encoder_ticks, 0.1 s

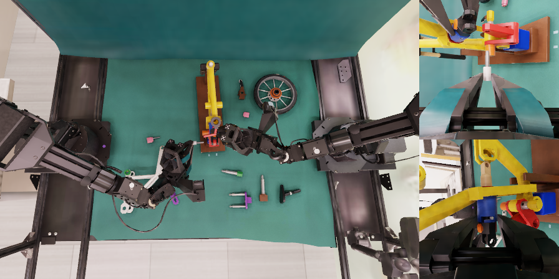R joints 12 1 37 85 -34 17, 10 -6 175, 39 79 -47, -4 -49 -87, 27. L joints -31 12 28 69 72 -55, -21 71 147, 76 -47 -45, -53 -3 -85, 10. Camera -150 25 793, 22 -2 -97, 0 -100 2
2183,2061,2466,3012,1664,2241,27,1694,2188,2370,2838,2869,1427,10

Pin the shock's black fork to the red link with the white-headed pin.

2171,2060,2470,2997,1674,2249,0,1694,2188,2370,2838,2869,1427,0
